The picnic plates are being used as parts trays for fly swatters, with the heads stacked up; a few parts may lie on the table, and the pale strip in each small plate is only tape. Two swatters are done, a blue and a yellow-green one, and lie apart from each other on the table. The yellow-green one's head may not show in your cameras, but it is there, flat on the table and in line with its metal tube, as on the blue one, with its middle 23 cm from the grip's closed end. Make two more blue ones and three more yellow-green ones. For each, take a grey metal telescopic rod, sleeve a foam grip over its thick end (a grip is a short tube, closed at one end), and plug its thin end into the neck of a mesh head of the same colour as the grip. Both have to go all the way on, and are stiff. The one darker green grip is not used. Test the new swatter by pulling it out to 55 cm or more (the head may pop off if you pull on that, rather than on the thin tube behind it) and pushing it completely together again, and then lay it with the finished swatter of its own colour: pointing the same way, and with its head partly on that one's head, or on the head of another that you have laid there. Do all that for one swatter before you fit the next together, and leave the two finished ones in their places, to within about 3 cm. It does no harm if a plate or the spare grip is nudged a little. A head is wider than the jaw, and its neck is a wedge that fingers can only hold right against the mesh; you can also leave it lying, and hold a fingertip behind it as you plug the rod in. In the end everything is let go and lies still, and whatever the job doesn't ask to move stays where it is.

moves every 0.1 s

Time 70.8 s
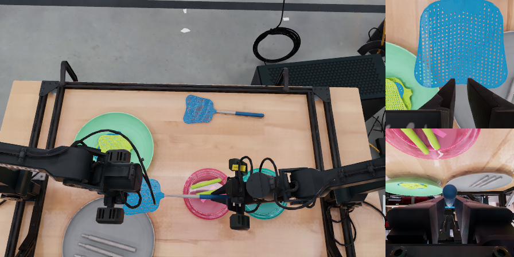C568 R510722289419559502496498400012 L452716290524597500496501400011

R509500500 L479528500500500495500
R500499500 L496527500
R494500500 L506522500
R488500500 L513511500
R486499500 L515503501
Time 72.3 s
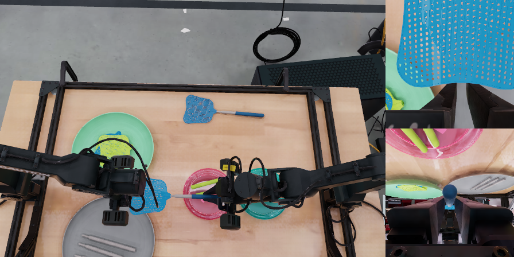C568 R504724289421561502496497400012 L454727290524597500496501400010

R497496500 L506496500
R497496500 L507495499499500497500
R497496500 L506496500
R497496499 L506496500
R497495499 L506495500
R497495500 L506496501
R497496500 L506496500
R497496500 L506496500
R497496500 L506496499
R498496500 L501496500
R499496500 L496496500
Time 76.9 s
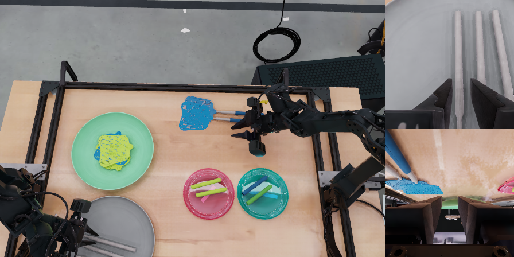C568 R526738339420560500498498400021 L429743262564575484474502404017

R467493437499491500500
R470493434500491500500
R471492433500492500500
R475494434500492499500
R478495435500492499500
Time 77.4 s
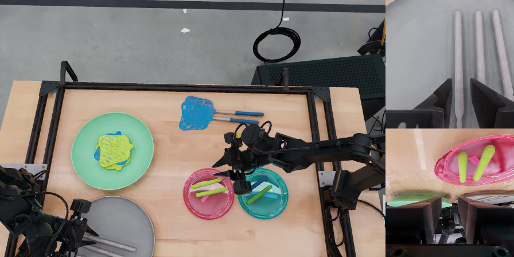C568 R511736307422561488514498401021 L429742262564575484474502403017

R484505452500494500500
R489515468500496500500
R495518487
R499517496
R500509501
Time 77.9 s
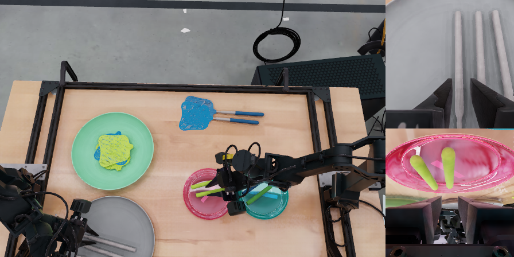C568 R508742296423561484519498402021 L429742262564575484474502403017

R500503500
hold
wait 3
R500504500 L500504500
R501509501 L500509500
R501516501 L500516500
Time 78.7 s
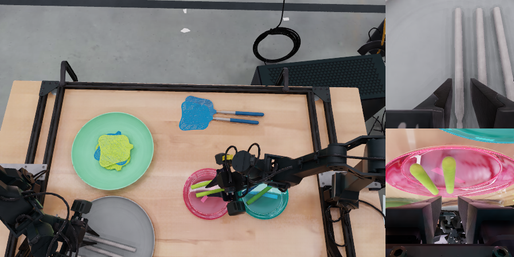C568 R508745297422561484518498402021 L429745262564575484474502404017

R501519501500499500500 L500520500
R501515501 L499516500
R501509501 L499509500
R500504500500500500479 L500504501500500500483
R500501500500500500479 L500502501500500500483
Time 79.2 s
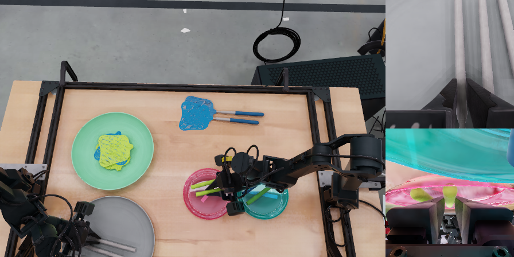C568 R508750297422561484519498402013 L429750262564575483474501404009

R501501500500500500488 L499502501501500501492
R501501500500500500489 L499501501500500501492
R501501499500500499489 L499501501500500501492
hold
hold
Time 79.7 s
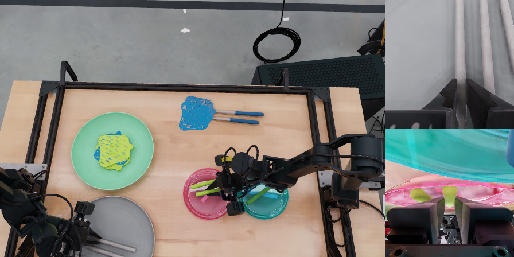C568 R508750297423561484519498402012 L429750262564575483474501403009

hold
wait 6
R500492501 L500492500
R500485500 L500484500
R494468497500502501490 L505470507500499499492
R489454494499505501490 L511459514500497498492
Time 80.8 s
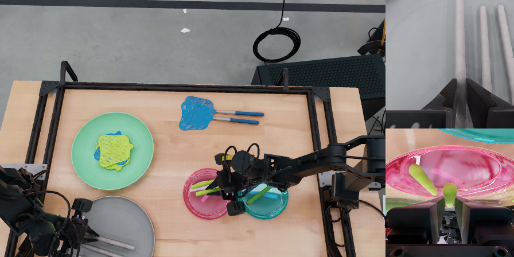C568 R507741296423562485518498402012 L429742264564576485475502403009

R479445488499511501490 L519456529500493499492
R472443484499515501490 L525457540500490499492
R468450484499514501490 L526458548500489499492
R469460488499512501490 L526457550500489499492
R475478494500507501490 L526465541500491499492
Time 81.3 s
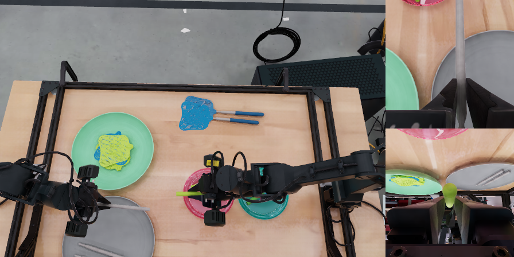C568 R493719290421561501497498400012 L441723285565576496492502400009

R482491498 L527472532500493499492
R491498500 L522485516500497499492
R496497499 L516493507
L508498499
L504497500
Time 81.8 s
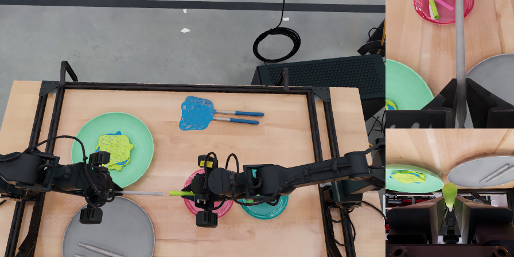C568 R490718290421561503495498400012 L449718290565576498496501400009

L502498500
L502497500
L502497500
L502497501
L501498500
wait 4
R499501499
R498500500
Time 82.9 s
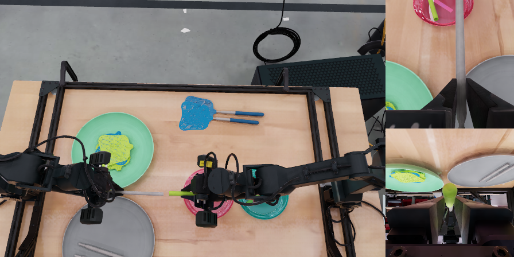C568 R489718290421561503495498400012 L450718290565576498496501400009

R496501499
R494501499
R492500499
R492500499
R492500500 L502499501
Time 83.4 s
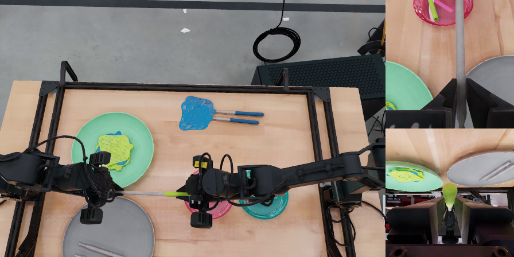C568 R486718290421561502495498400012 L450718290565576498496501400009

R492500501 L503500500
R495502500 L504500500
R498501499 L505499499
L503500500
hold
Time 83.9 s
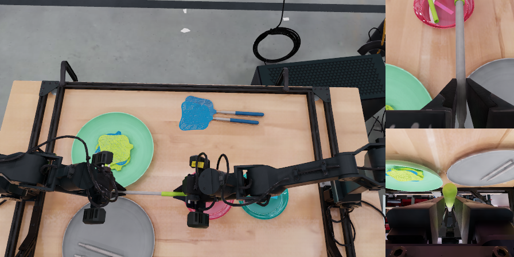C568 R484718290421561503495498400012 L451718290565576498496501400009

hold
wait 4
R498500501500500501490 L502500500500500498492
R495500501500500502490 L505500500
R492499500500500503490 L508500500500500497492
R491499500500500504490 L510500500500500496492
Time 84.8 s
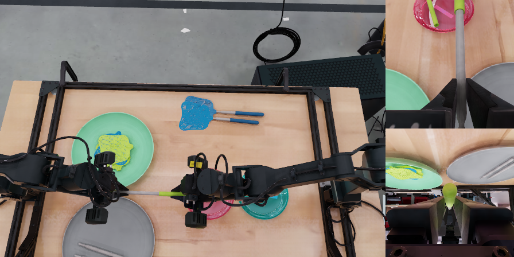C568 R482718290419559503495498400012 L453718290568574498496501400009

R494499499 L506500500
R495499500 L505500500
R493497500 L506499500
R492496500 L507498500
R492496500 L508497500
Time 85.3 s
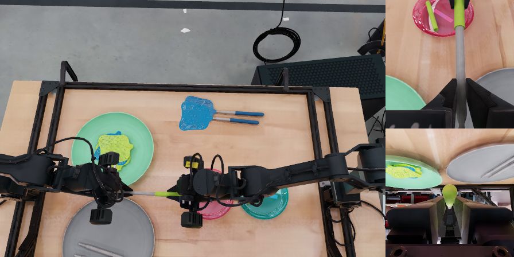C568 R480719290419559503495498400013 L456719290568573498496501400009

R495497500 L505498500
R494495500500500502490 L505497500
R493496500 L506497499
R494495500 L506497499
R494495501 L506497499
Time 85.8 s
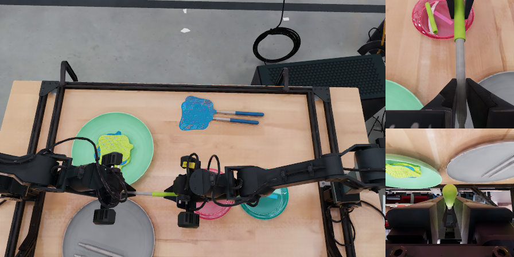C568 R478719290419558502496498400013 L458718290568573498496501400009

R493495500500500502490 L506498500
R493494500 L506497500
R494496500 L506497500
R494496500 L506497500
R494496500 L506498500
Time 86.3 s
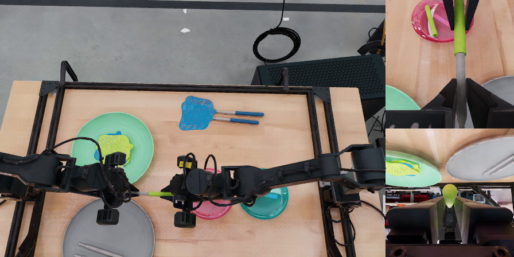C568 R476719290418557502496498400012 L460718290568573498496501400009

R494496499500500502490 L506498500
R493495500 L507497500
R494496499 L506497500
R495495500 L505497500
R496496500 L504498500
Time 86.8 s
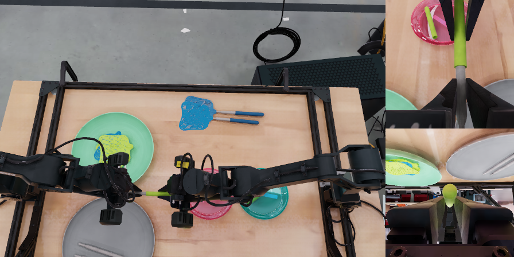C568 R474719290418558502496498400013 L462719290567574498496501400009

R496495500 L504497500
R496494500 L503496500
R497494500 L503496500
R497495500 L504496500
R497495500 L504496500
R497494500 L503495500
R497494500 L503496500
R497494500 L504495500
R497494500 L503495500
R497493499 L503495500
R497494500 L503495500
R497495500 L503495500
R497494500 L503496499
R497493500 L503496500
R497494500 L503496500
R497495500 L503496500
R497494500 L504496500
R498494500 L503496500
R499494500 L501496500
R500495500 L501496500500499498516
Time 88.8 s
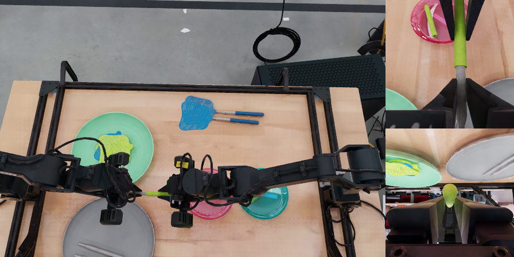C568 R474719290418558502496498400012 L462719290567574498496501400010

R500495500 L500496500500499498516
R500497500 L497494500500500499513
L492493501
R505500500 L487491508500499504507
R508499500 L484489516500498507507
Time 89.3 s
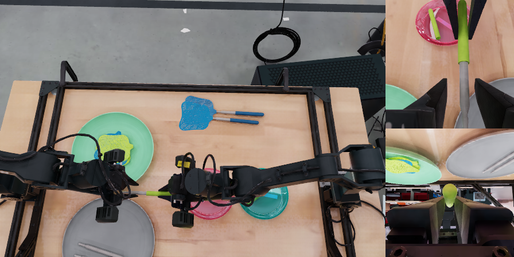C568 R475718290417556502496498400012 L459714292567575499497501400028

R523505500 L484505534500496517529
R535507499 L488519548499494524526
R544510500500500499490 L488527556499492529530
R547510499 L488528558498492530517
R549511500500500498490 L486530557497493529509
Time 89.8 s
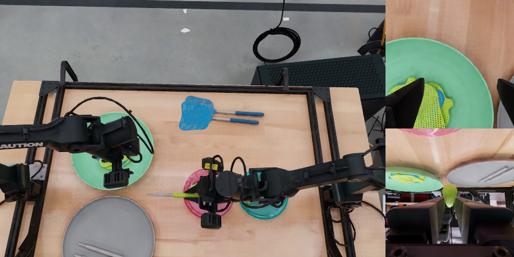C568 R494722289418557502496498400012 L453724317528596503509500400069

R550511500 L484530557497493529500
R542509501 L487530543497495522500
R534507500499500499490 L491530531498496516500
R518502500 L496524514499498508500
R507500499 L499516505
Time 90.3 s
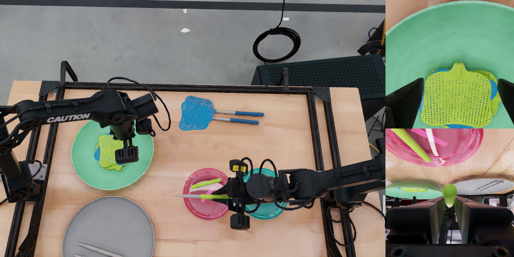C568 R511726289419559502496498400012 L448737333499600501515501401070

R501499500 L500508500
L500503499
hold
hold
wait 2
L500506500500500499483
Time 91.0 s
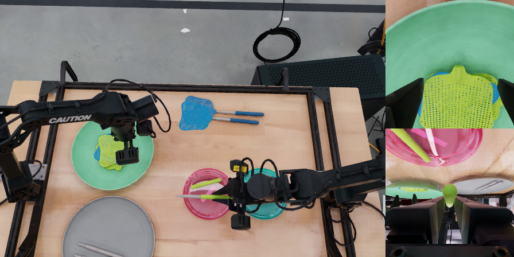C568 R511726289419558502496498400012 L448739333499600501515501401067

L501511501500500498483
L502516501500500498474
L503517501500500497483
L501514500500500498490
L501510500
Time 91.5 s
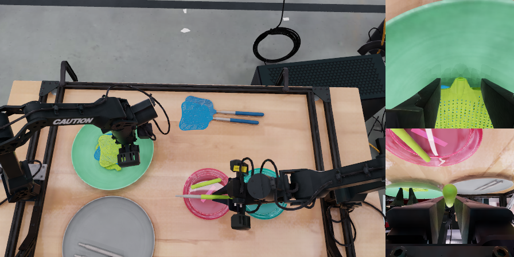C568 R511726289419558502496498400012 L449746333503600501515500401038

L500505500
L499503500
L498501500
L497501500
L497500500500500500493
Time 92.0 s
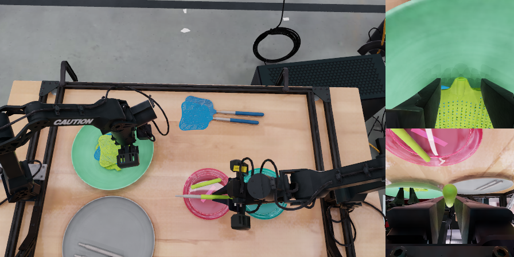C568 R511726289419558502496498400012 L448747333503600501515500401036

L498500499500500500493
L498500500500500500491
L498500499500501500494
L498499500500500500494
L499499500500500500494
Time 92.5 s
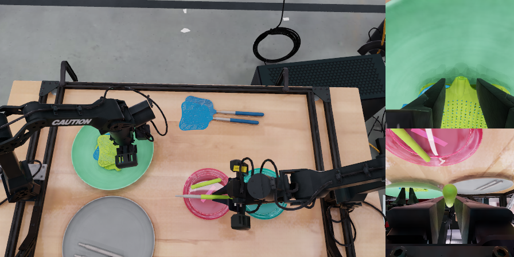C568 R511726289419558502496498400012 L447747333502600501515500401029

L499500501500500500495
L500500500500500500505
hold
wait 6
L500497499
L499494500
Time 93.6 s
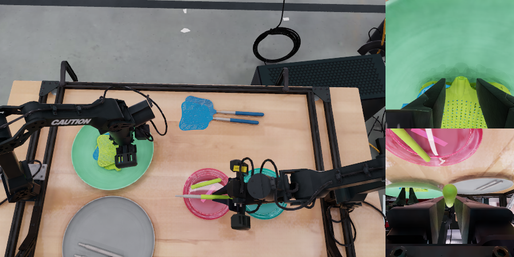C568 R511726289419558502496498400012 L446746333502600501515500401029

L500484500
L500477499
L507473490500501500500
L512474481500503500500
R499499500 L521478470500504499500
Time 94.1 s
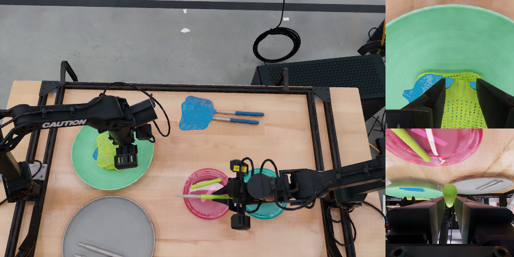C568 R511725289419558502496498400012 L450735328503600501512500401029

R498499500 L525483462500505500500
R491497499 L527485457500505500500
R485495498 L526486456500506500500
R480494499 L524486456499505500500
R479496499 L523485455499505500500
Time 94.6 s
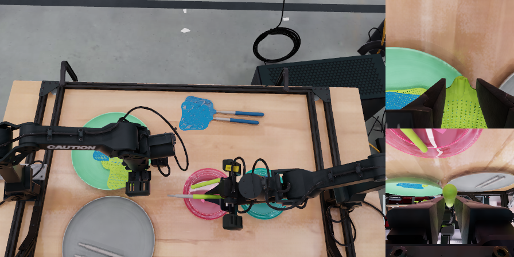C568 R504723289419558502496497400012 L463728307503600501503500400029

R484498500 L522486455499505500500
R490499500 L521487456500505500500
R496501500 L514490467500504500500
L510492477
L504497491
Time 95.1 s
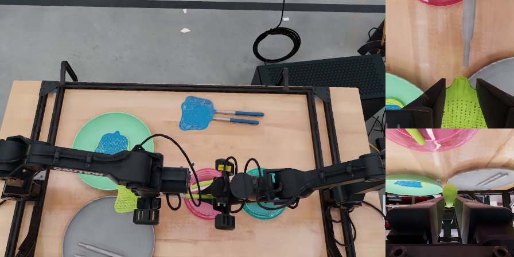C568 R501723289419558502495497400012 L470723290503600500496500400029

L501500497
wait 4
R499499501
R499499500500500499490
R497498500
R495498500500500498490
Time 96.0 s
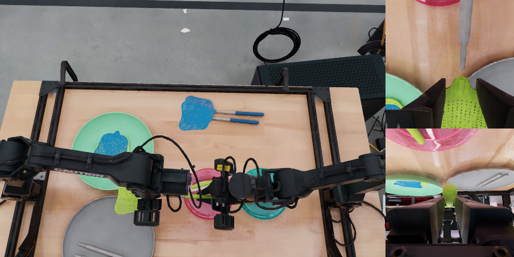C568 R500723289419559502496497400012 L470723289503600500497500400029

R494499500
R493499500
R494500500
R495499500
R498499500
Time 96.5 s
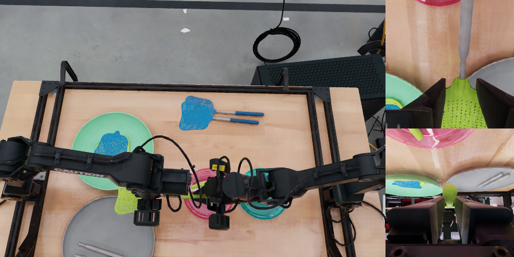C568 R497723289420560502495497400012 L470723289503600500497500400029

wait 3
R498499500
R497499500 L501499500
R497499500 L501500500
R496498500 L502499500
R495498500 L503498500
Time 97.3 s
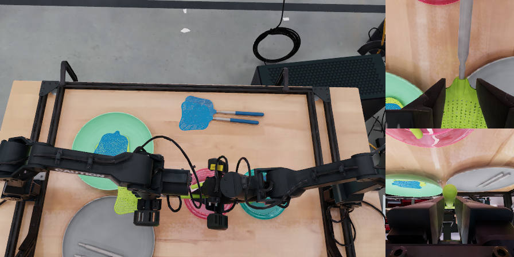C568 R496723289421561502495497400012 L470723289501600500497500400029

R495498500 L503499500
R494498500 L503499500
R494498500 L504498500
R495497500 L504497500
R496497500 L504497500
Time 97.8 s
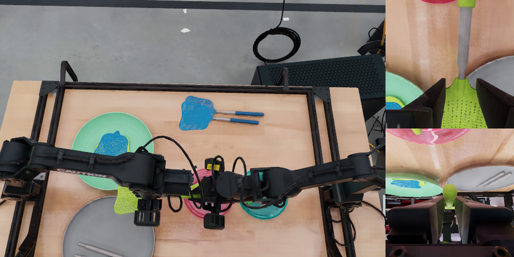C568 R494722289421561502496497400012 L470722289500600500497500400029

R497498500 L503498500
R498498500 L503499500
L504499500
R499498500 L503499500
L503498500
R498498500 L503498500
R498497500 L504498500
R499498500 L503498500
R502498500 L502499500
R505498500 L502500501
R510499500 L500501500
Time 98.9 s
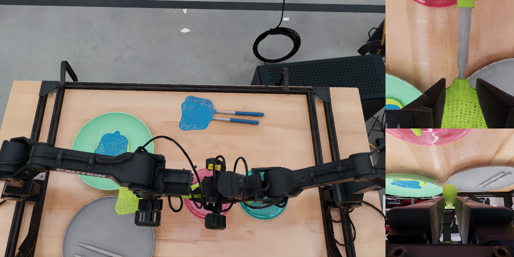C568 R496722289421561502496497400012 L471722289503600500497500400029

R515500500 L499502500
R518500500 L497503500
R518501500 L497502500
R514501500 L498501500
R510501500
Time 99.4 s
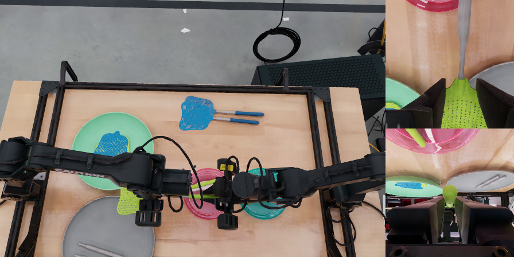C568 R503722289420560502496497400012 L471723289505600500496500400029

R505500499
R502500500
hold
hold
hold
L500501500500501500514
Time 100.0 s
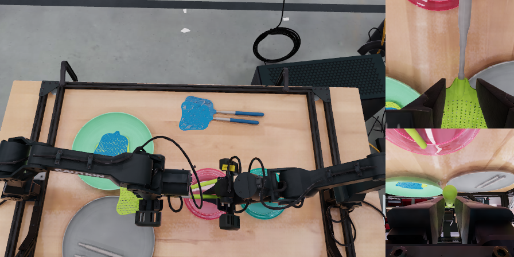C568 R504722289420560502496498400012 L471723289504600500496500400031

L501501500500501500505
L504501500
L508500499500500498492
L513500500500500496488
L515501500500500495490
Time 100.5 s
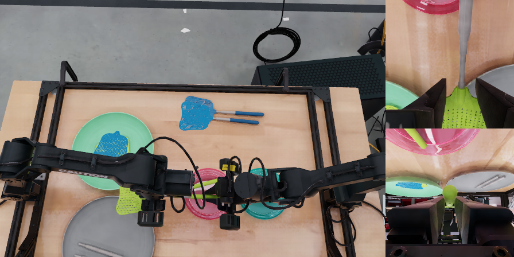C568 R504722289420560502496498400012 L473724289505600500496500400025

L512500500500500496473
L508499500500500497477
L504498500500500498489
L502499500
R506501500 L496499500
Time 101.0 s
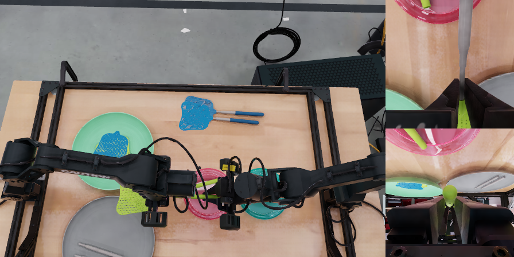C568 R504722289420560502496498400012 L475724289507600500496500400005

R511501500 L490499500
R522501499 L476501500
R530502499 L467500501
R536502499 L461501501
R538502500 L459501501
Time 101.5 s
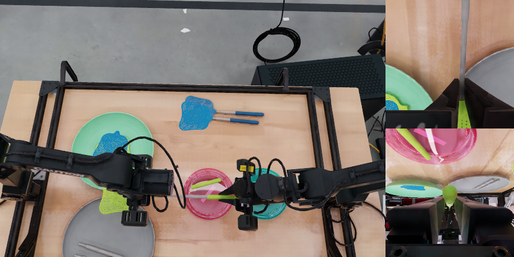C568 R517722288420559502496498400012 L462724290509600500496501400005

R540503500 L458501500500501501496
R539502500 L458500501
R537502500 L460500501
R536502500 L460500501
R527502500500500500490 L471500500
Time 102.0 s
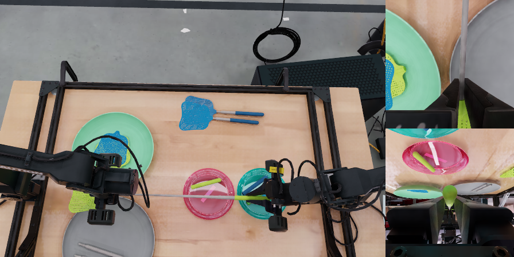C568 R535722288419559502496498400012 L442724290508600500496501400005

R519502500 L481500499
R509501500 L492499500
R503501500 L497500500
hold
hold
R494501500 L507499500
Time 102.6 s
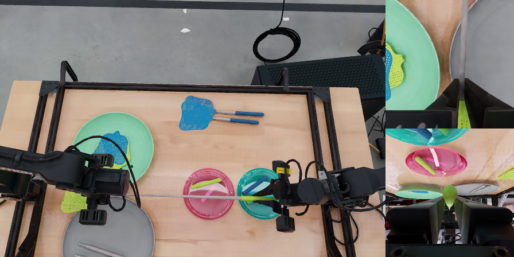C568 R538722287419559502496498400012 L438724290508600500496501400005

R488501500 L513498500
R476498500 L523498500
R467498500 L535498499
R462497501500500502490 L539498499
R462499501 L539497499
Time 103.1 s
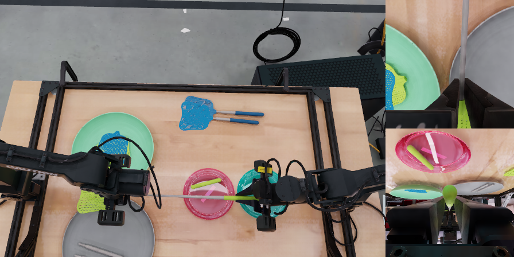C568 R525723288419559502496497400012 L451724290506600501496501400005

R462498500 L540496500
R462498500 L540497500
R464499501 L540497499
R464498500 L539497499500500498496
R470497500 L531497499
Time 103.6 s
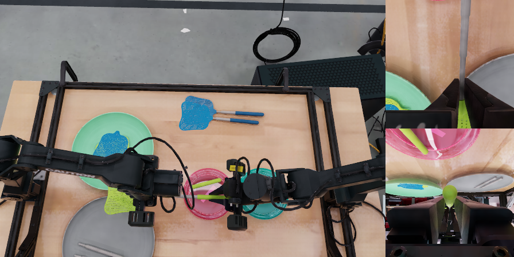C568 R507722288419559502496497400012 L469724289506600500496501400005

R477498500 L524497500
R487499501 L515494500500500498515
R494500501 L508491500500500498515
R500499500 L499481500500500498511
R503499500 L492472500500500497500
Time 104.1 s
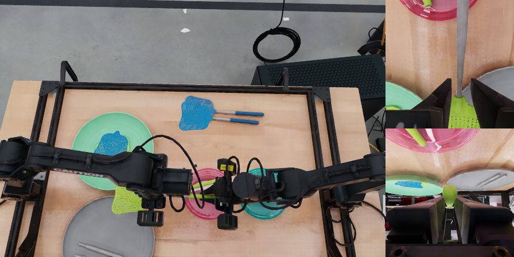C568 R502722289419559502496497400012 L473719289508600500496501400018

R510500500 L474479500500500493500
R515500500 L459490501500500490500
R518500500 L451501501499500489493
R519500500 L451503501499500488493
R515499500 L464516500500500491494
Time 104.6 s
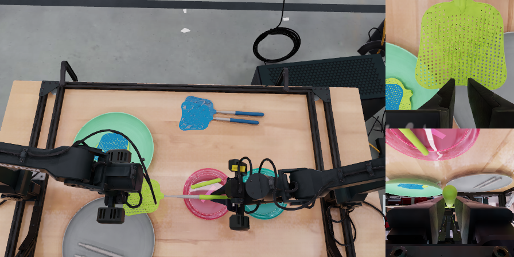C568 R510722288419559502496497400012 L452716290524597500496501400012

R509500500 L478527500500500494500
R500499500 L495528500
R495500500 L506522500
R488498501 L513511500
R485498501 L515503500
